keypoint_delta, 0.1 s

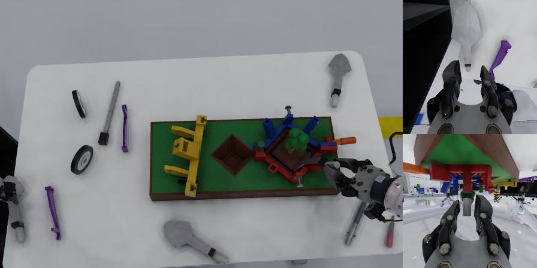R 301 873 291, -62 56 55, -66 -1 -75, 30. L -462 940 225, 4 100 -6, 94 -1 35, 41. Camera 1019, 0 92 39, 100 0 0

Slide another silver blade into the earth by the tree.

R500500500503500503497500497 L496507498504501501496501497
